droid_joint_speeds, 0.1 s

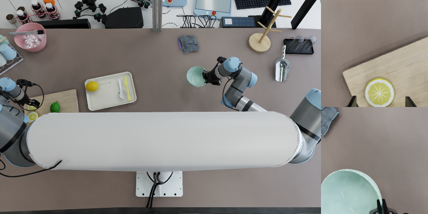R joints 47 -74 96 -60 120 94, 521 -294 111, 14 23 -96, -49 -83 -27, 5. L joints -66 -79 -82 -133 -130 -23, 398 783 46, 0 0 -100, -19 -98 0, 87. Camera -187 21 1591, 35 -2 -94, -2 -100 1

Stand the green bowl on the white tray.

[-0.28, 0.45, -0.11, -0.27, -0.23, 0.18, 1.00, 0.00, 0.00, 0.00, 0.00, 0.00, 0.00, 0.00]
